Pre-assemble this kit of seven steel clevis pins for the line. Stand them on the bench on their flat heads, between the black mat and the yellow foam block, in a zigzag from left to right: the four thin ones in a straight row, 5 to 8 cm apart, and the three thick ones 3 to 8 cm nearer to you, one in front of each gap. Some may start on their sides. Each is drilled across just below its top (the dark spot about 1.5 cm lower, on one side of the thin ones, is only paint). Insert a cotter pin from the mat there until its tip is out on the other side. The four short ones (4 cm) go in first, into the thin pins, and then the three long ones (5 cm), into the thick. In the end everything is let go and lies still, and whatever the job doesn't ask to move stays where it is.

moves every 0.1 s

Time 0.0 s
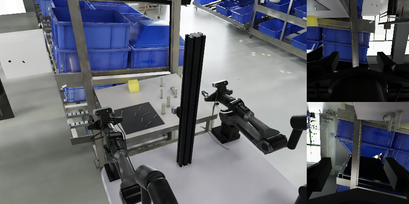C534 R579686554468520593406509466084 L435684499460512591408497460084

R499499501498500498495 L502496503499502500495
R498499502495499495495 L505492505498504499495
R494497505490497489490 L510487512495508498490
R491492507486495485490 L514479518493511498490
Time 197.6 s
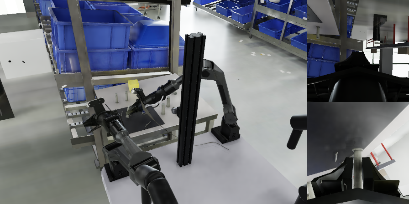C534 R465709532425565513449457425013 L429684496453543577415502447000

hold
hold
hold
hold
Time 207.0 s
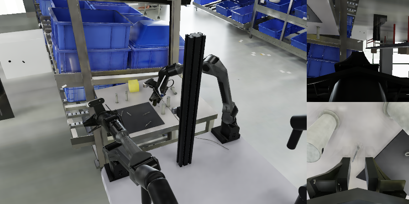C534 R503715562481597514441500420023 L429684496453543577415502447000

R501511500
R501507500
R501505500
R501504500
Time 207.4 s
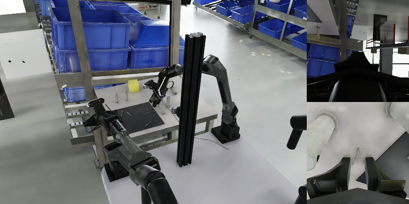C534 R503717563481597515441500420023 L429684496453543577415502447000

R502504499
R502504499
R502504499
R502504499
R502504499
R502504499
R502504499
R502503499499501500500
R502503499498501501500
R502503499
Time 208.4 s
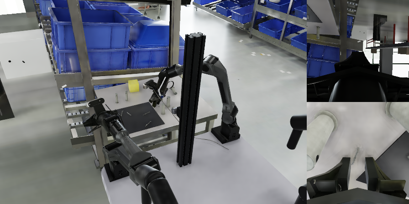C534 R503717563480597515440500420023 L429684496453543577415502447000

R502503499
R502503499
R502503500
R502503500
R502503500
R502503500
R502503500
R502503500499500499495
R502503500499500499495
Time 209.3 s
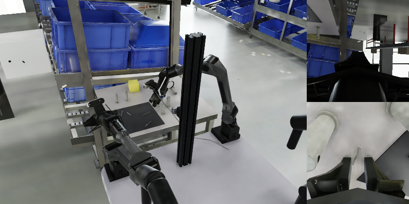C534 R503717563480597515440500420019 L429684496453543577415502447000

R502503499499500500490
R501503498498500500491
R502503498498500499493
R503503498498500499495
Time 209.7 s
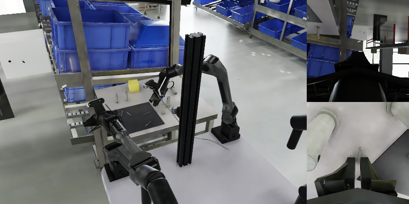C534 R502717563479597515440499420005 L429684496453543577415502447000

R503503498499501499495
R503503499
R503503499
R502503499
R503503498
R503502499
R502501499
R502498498
R502494498
R499490497500499499500
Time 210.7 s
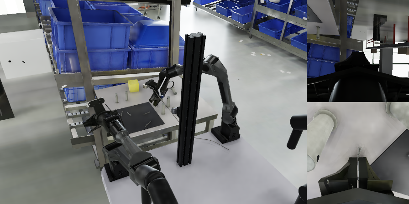C534 R502717563479597514440499420001 L429684496453543577415502447000

R495486496500497500500
R486483493502494502500
R477482492504492504500
R468481491505490507500
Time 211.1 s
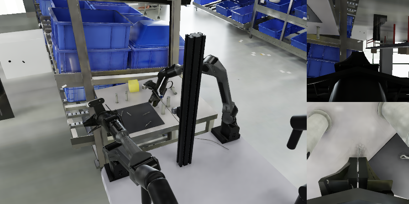C534 R500716560479597513444499417001 L429684496453543577415502447000

R464482491506489508500
R463482491507489509500
R461482491507489510500
R461482491506489510500
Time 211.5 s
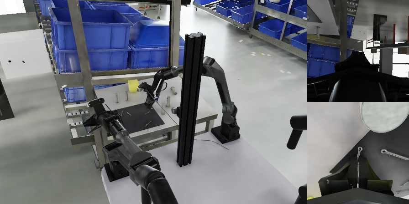C534 R493716556475596513453500412001 L429684496453543577415502447000

R460482491506488511500
R463483492505489510500
R466484492505491510500
R472485493504494509500
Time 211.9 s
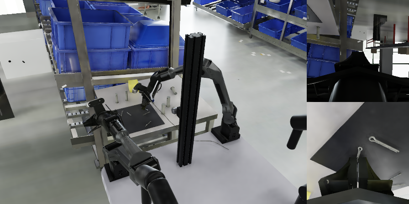C534 R484716553468594513464501407001 L429684496453543577415502447000

R477485495503495508500
R482486497502497507500
R485486499502498506500
R487486500502499506500
